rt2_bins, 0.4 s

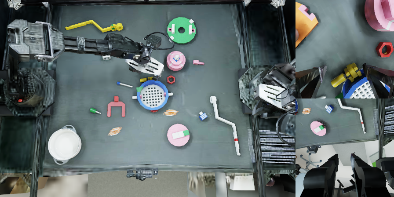R -136 -333 270, -27 27 -93, -29 -94 -18, 21. L 74 -6 25, -1 -22 -98, -45 -87 20, 66. Camera -264 -1 990, 24 0 -97, -1 -100 0

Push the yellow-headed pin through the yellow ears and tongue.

0 128 128 128 128 127 129 175 128 128 128 125 122 100 0
